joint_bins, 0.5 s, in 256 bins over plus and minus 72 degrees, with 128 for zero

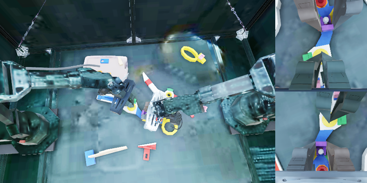R joints 0 15 21 -16 33 -146, 24 -13 48, 14 35 -92, 93 -36 1, 21. L joints 17 15 22 -23 39 -119, 65 37 53, -17 -33 -93, -87 49 -1, 0. Camera -168 27 795, 37 -3 -93, -9 -100 -1

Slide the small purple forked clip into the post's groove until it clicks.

128 128 127 128 130 129 166 128 128 128 128 128 128 0
